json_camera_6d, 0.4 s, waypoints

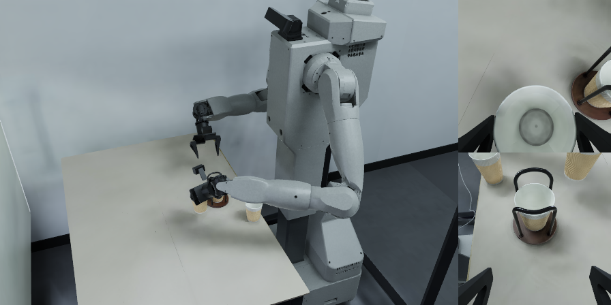R -96 9 2037, 19 95 -25, -97 14 -22, 89. L -120 166 1828, -43 22 87, 80 -35 49, 71. Camera 1317, 0 -83 -56
{"right": {"position": [-0.096, 0.009, 2.037], "rotation": [0.171, -0.281, -0.944, -0.966, 0.141, -0.217], "gripper": 0.089}, "left": {"position": [-0.120, 0.166, 1.828], "rotation": [-0.408, -0.912, 0.027, 0.803, -0.345, 0.486], "gripper": 0.071}}

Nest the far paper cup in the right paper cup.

{"right": {"position": [-0.094, 0.011, 2.037], "rotation": [0.175, -0.275, -0.945, -0.967, 0.132, -0.217], "gripper": 0.090}, "left": {"position": [-0.099, 0.076, 1.819], "rotation": [-0.172, -0.978, 0.116, 0.965, -0.143, 0.222], "gripper": 0.071}}
